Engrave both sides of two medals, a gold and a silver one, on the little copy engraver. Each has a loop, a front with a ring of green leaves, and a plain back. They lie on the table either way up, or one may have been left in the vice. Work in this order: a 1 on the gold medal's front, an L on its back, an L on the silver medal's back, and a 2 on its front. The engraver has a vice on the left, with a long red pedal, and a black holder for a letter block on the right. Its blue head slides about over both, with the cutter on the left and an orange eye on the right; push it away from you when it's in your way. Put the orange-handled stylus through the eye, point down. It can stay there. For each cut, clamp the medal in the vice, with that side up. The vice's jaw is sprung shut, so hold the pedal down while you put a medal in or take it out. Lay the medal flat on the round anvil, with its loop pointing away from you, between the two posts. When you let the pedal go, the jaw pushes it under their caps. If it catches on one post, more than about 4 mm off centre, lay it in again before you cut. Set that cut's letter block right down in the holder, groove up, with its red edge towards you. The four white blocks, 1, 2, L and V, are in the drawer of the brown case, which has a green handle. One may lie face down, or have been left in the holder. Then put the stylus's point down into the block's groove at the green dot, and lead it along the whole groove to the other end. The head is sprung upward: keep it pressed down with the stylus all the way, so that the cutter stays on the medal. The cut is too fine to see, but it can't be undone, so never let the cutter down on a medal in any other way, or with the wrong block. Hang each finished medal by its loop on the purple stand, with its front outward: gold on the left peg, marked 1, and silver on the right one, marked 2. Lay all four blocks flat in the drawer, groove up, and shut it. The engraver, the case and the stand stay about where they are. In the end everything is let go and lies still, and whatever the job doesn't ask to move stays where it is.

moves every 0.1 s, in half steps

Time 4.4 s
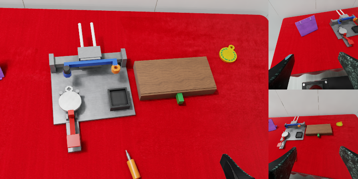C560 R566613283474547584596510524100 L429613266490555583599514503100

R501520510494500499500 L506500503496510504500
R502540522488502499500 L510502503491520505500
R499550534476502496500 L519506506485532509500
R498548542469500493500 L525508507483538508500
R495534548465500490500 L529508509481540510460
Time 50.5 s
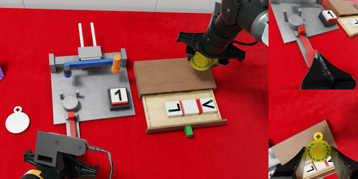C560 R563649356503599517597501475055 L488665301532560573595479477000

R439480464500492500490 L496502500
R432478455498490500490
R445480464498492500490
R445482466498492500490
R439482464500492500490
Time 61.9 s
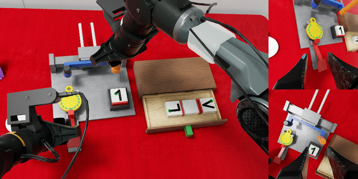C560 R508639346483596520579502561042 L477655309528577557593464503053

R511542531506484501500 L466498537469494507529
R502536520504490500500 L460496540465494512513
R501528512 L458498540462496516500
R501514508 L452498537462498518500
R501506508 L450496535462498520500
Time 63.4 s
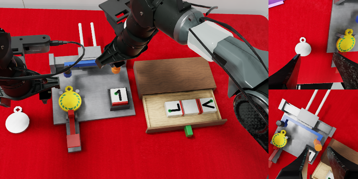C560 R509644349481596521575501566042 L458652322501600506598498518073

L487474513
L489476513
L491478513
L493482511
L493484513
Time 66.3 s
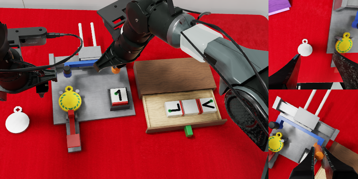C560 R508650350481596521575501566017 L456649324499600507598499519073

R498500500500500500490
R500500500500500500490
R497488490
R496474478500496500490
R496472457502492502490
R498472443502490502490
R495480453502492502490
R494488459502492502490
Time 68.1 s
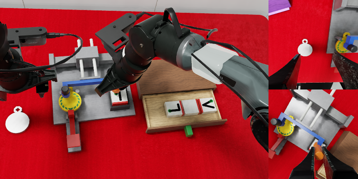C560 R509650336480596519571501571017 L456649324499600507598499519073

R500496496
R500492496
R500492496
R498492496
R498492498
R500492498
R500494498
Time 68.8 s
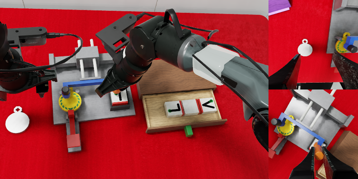C560 R509649335479596519570501571017 L456649324499600507598499519073

hold
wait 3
R502508502
R506516505498502498490
R506516505
R503518506500502500490
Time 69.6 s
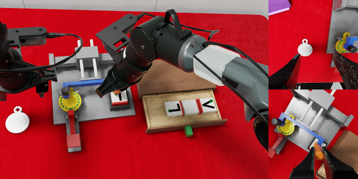C560 R509649335479596520570501571017 L456649324499600507598499519074

R506524503
R508532499496502498490
R511536495494502495490
R513536493493500493490
R515536491491500491490
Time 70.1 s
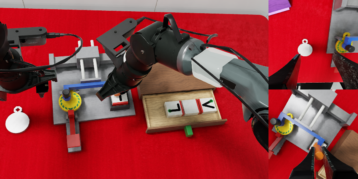C560 R510652335479596519570501571017 L456649324499600507598499519074

R517536490491500491490
R515536489491502491490
R517540488489502491490
R520546484487502489490
R522550482487500489490
R524552482485500488490
R524550482487502489490
R524550482487502489490
R524550482487502489490
R524550480485502488490
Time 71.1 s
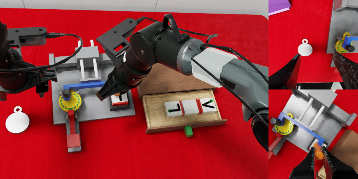C560 R510652335479596520570500571017 L456649324499600507598499519074

R524550480485502488490
R524550480485502488490
R524550482485502486490
R524550482485502486490
R524546486487502489490
R523542492487504489490
R525544492485504488490
R529544493485504486490
R529544491485504488490
R527544489485504488490
R525544487485504488490
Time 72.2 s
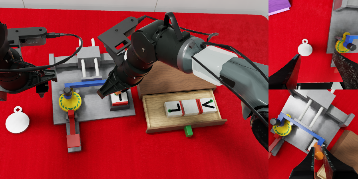C560 R510652336480596520571500570017 L456649324499600507598499519074

R524544486485502488490
R524544486487502489490
R524544486487502489490
R524544486487502489490
R524544484485502488490
R525544487485504488490
R529544489485504488490
R531544491485504488490
R531544493485506488490
R529544491485504488490
R525544489485504488490
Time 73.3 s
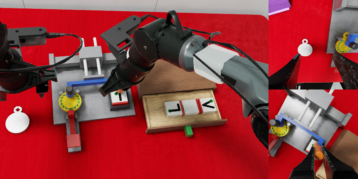C560 R511652337480596520572500569017 L456649324499600507598499519074

R524544486485502488490
R524544486485502488490
R524544484485502488490
R524544484485502488490
R524544484485502488490
R524544484485502488490
R520542478489500489490
R517540472489498491490
R518540466489498491490
R520540462489498491490
R520540460489498491490
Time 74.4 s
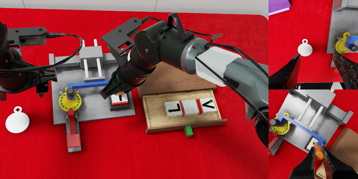C560 R512652335480596520572500570017 L456649324499600507598499519074

R520540460487498491490
R519540468487498489490
R519540468487498489490
R522540464489498489490
R522540466489498491490
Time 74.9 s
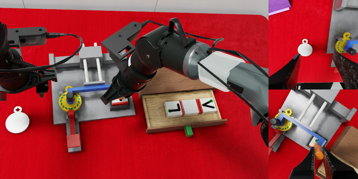C560 R512652332480596520570500571017 L456649324499600507598499519074

R521540468489500491490
R521540470489500489490
R521540472487500489490
R521538476487500489490
R522540478487500489490
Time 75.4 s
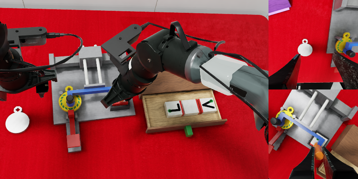C560 R512652331479596520570500571017 L456649324499600507598499519074

R520540478487500489490
R520540478487500489490
R520538478487500489490
R520538478487500489490
R520538478487500489490
R518530482489500491490
R516522484489500491490
R511512487493500493490
R507502493494500495490
R502492496498500498490
R498484502500500500490
R496474504
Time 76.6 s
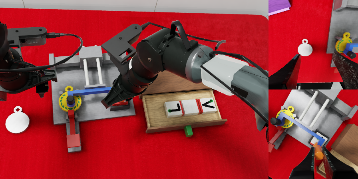C560 R513651330480596519570501572017 L456649324499600507598499519074

R496468504502500502490
R500476504500500500490
R504484504
R504490504
R502492504
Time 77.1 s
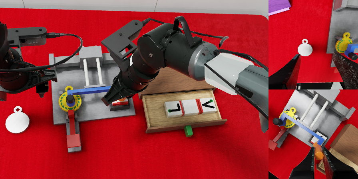C560 R513648330480596519569501572017 L456649324499600507598499519074

R496490524500504500490
R492486543500506500490
R489490569498510500490
R487496585498512500490
R494502564498510498490
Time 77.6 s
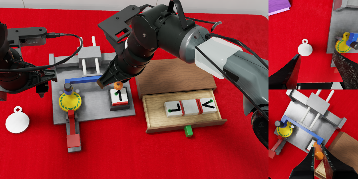C560 R510646340480596519572501569017 L456649324499600507598499519074

R496508558498508498490
R496512558498508498490
R497520552500508500490
R498524542500506500490
R501520526
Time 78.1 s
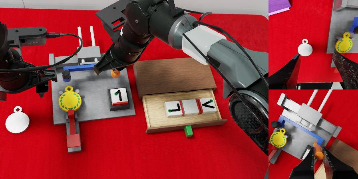C560 R508649347482596519574501567017 L456649324499600507598499519074

R502510520
R502504516
R502502516
R502502516
R502502516
R501502512502502502519
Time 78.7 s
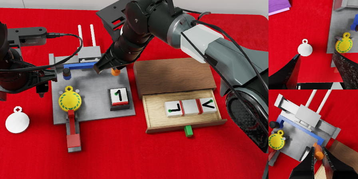C560 R508649349482596520575501566020 L456649324499600507598499519074

R501500508502502502519
R500500504502500500512
hold
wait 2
R505478490498502500500
R510456485
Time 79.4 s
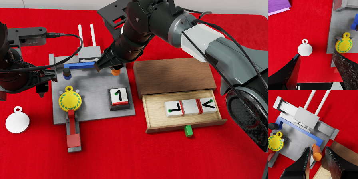C560 R509649350481596520575501566035 L456649324499600507598499519074

R513444473494508495500
R512438465495512493500
R515468451489522491500
R516500441483530488500
R516532439479536486518
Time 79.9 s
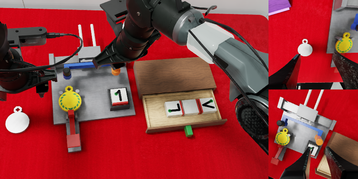C560 R510642344487598517583501555039 L456649324499600507598499519074

R518552440476538483518
R518554446478540484508
R517554451477538486500
R516540463483528488500
R513536467485524490500
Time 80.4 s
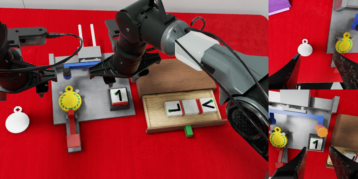C560 R511650337496600508594501533052 L456649324499600507598499519074

R511534471487522491500
R509536471485520492500
R509534471485518492500
R509524475488512495500
R506520479490508495500
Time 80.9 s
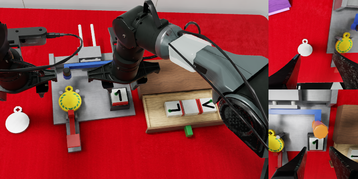C560 R512655335499600503597500522052 L456649324499600507598499519074

R502518484494504497500
R499520490496504498500
R497522490496504500500
R497522492
R499516490
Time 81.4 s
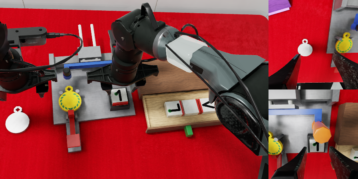C560 R512658335500600503598500520052 L456649324499600507598499519074

R501512488
R501508488
R501508488
R501508488
R501506488
R501506490
R503504492
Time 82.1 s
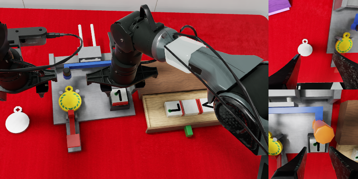C560 R511659334500600502598500520052 L456649324499600507598499519074

R503502494
hold
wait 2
R500512500
R498524502
R498532502
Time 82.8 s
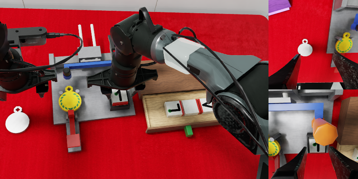C560 R512661333501600501598499520052 L456649324499600507598499519074

R496534504
R496522504
R498510504
R498502504
hold
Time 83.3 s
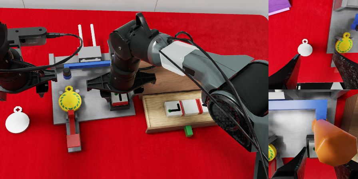C560 R512665333501600500598499520052 L456649324499600507598499519074

R498500502502500502473
R498500502502500502473
R498500502502500502486
R500500502502500500486
R500500502502500500486
R498476504
R498454504
R500438502502492502490
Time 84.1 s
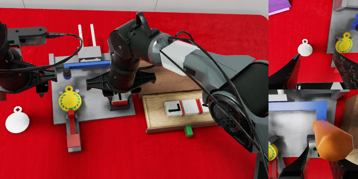C560 R511663333500600501598500520040 L456649324499600507598499519074

R504428502502486502490
R518440500502474500490
R531456495498464496490
R534470497500456496490
R538476498500454496490
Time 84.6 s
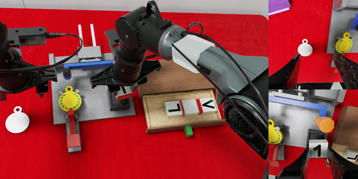C560 R514654333498600502592501540040 L456649324499600507598499519074

R539482496500452496490
R536482498502452496490
R537486496502452496490
R539486496502452496490
R538488498502452496490
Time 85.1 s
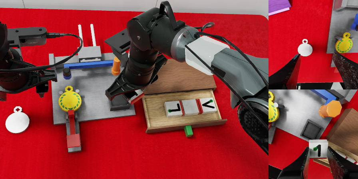C560 R520653330499600501574500567040 L456649324499600507598499519074

R538490500502452498490
R538492500502452498490
R538492498504450498490
R536492498504450498490
R536494498502452498490
